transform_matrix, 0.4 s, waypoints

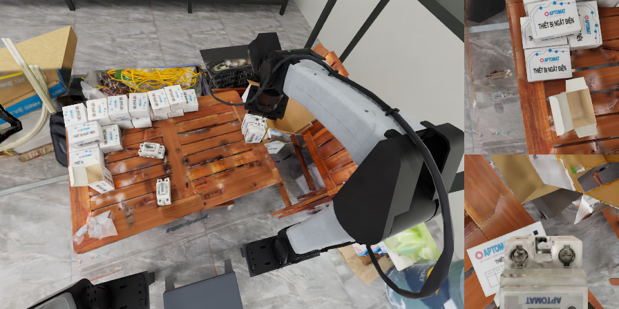R 373 -249 138, 32 -26 -91, -50 -86 7, 30. L 276 277 306, 48 -1 -88, 0 -100 1, 98. Camera 47 -5 583, 40 -24 -88, -24 -96 15
right matrix: 0.807 -0.500 0.316 0.373 -0.434 -0.863 -0.259 -0.249 0.402 0.072 -0.913 0.138; gripper: 0.030
left matrix: 0.875 0.000 0.484 0.276 0.003 -1.000 -0.006 0.277 0.484 0.007 -0.875 0.306; gripper: 0.098

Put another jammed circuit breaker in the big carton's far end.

right matrix: 0.919 -0.015 0.394 0.466 0.029 -0.994 -0.106 -0.366 0.393 0.109 -0.913 0.106; gripper: 0.000
left matrix: 0.874 0.000 0.486 0.276 0.004 -1.000 -0.006 0.277 0.486 0.007 -0.874 0.306
